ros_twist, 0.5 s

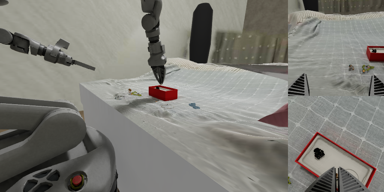R 681 -7 99, 33 11 -94, 47 -88 6, 5. L 337 273 180, 92 2 -38, 1 -100 -4, 119. Camera 119 -655 221, 54 81 -24, 83 -56 0

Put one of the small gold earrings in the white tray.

right_twist: {linear: {x: 0.015, y: -0.001, z: -0.068}, angular: {x: 0.02, y: -0.06, z: -0.01}}
right_gripper: {position: 0.018}
left_twist: {linear: {x: 0.000, y: 0.000, z: 0.000}, angular: {x: 0.00, y: 0.00, z: 0.00}}
left_gripper: {position: 0.119}
